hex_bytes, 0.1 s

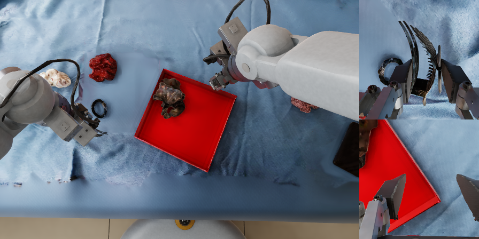R 104 758 261, -12 98 18, 83 0 55, 62. L -278 786 125, 5 100 -6, -67 -1 -74, 36. Camera 856, -2 98 19, 100 2 0

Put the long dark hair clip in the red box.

7E185680F8117EE8036D98677AD8057ED802868E18
